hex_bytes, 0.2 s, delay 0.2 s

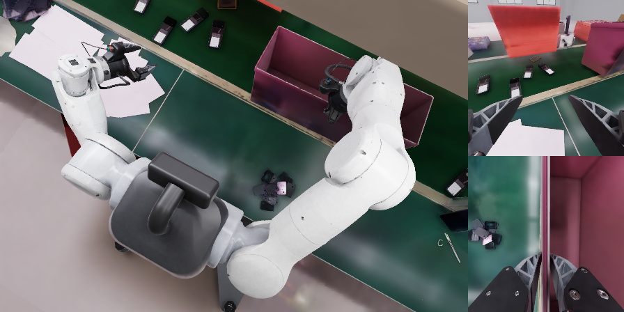R 301 915 311, -14 99 4, 46 3 89, 11. L -300 948 507, 64 56 52, 64 -2 -77, 80. Camera 1126, 0 98 18, 100 0 0

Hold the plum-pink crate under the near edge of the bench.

80880B7E47F77FC7FEFFF800800800800800800000
